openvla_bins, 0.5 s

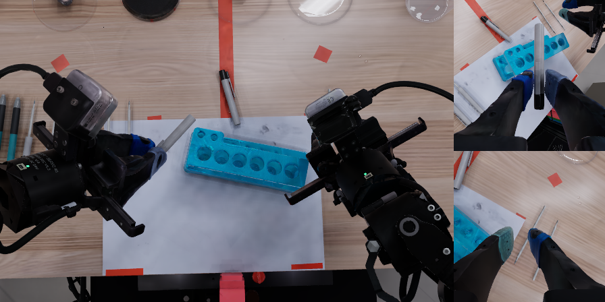R 123 -31 622, -19 -52 84, 85 -51 -12, 14. L -72 1 515, 69 -23 68, 67 55 -50, 10. Camera 698, 0 -13 -99

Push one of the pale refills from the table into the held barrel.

139 129 145 102 121 182 37 128 128 128 128 128 128 0
